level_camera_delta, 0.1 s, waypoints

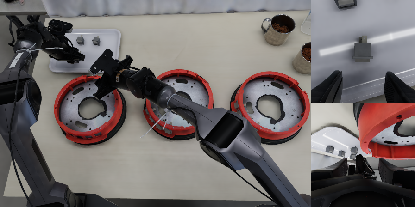R -218 744 415, -64 62 46, -58 0 -81, 55. L -355 796 521, 9 96 27, 94 1 -34, 46. Camera 853, -6 92 39, 100 7 0

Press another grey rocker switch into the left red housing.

R501499500500500500501 L501501502501498499499
